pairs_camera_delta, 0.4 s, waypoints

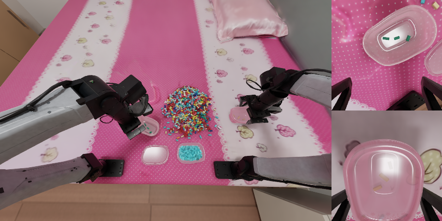R 408 18 527, 9 44 89, 5 89 -45, 93. L -143 56 451, 1 37 93, 60 74 -30, 97. Camera 552, 0 -40 -92

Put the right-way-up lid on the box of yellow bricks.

R: position x=-7 y=+9 z=+10 rotation rx=-3.0 ry=-3.0 rz=+0.8 grip=-5 | L: position x=+34 y=+43 z=-25 rotation rx=-1.3 ry=+4.1 rz=+11.0 grip=+1
